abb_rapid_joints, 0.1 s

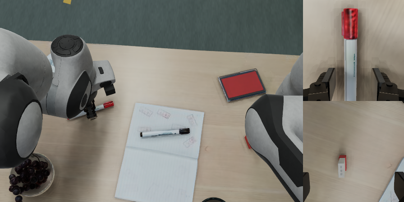R joints 17 -32 -18 -156 -11 125 122, 360 -254 245, 0 0 -100, -37 93 0, 85. L joints -1 17 -3 -144 2 161 12, 458 218 28, 0 0 -100, -89 -46 0, 38. Camera 21 -21 1037, 43 6 -90, 13 -99 0
T_ROB_R: MoveAbsJ [16.9,-31.5,-17.9,-155.9,-11.2,125.2,121.6], vmax, fine, tool0;
T_ROB_R: g_MoveTo 84.9;
T_ROB_L: MoveAbsJ [-1.1,17.0,-3.0,-144.4,2.0,161.4,12.5], vmax, fine, tool0;
T_ROB_L: g_MoveTo 37.9;

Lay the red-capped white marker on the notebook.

T_ROB_R: g_MoveTo 85.0;
T_ROB_L: MoveAbsJ [-1.7,18.0,-2.3,-143.9,2.8,161.8,11.8], vmax, fine, tool0;
T_ROB_L: g_MoveTo 0.0;
